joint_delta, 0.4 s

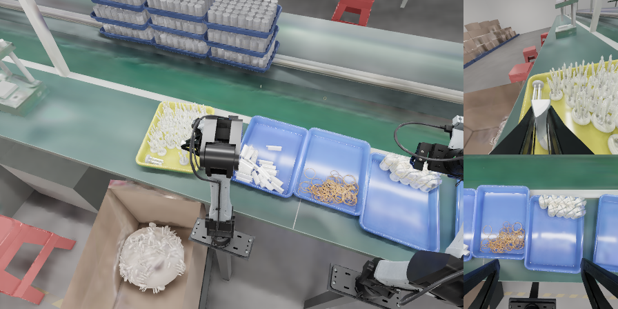R joints -12 78 98 -83 -7 -11, 282 -268 312, 47 3 -88, 3 -100 -2, 98. L joints 13 105 53 -38 -79 -77, 243 456 122, -22 96 -18, 96 18 -22, 16. Camera -234 107 923, 52 18 -84, 33 -95 -1

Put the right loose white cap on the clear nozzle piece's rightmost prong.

L505488488488516369496
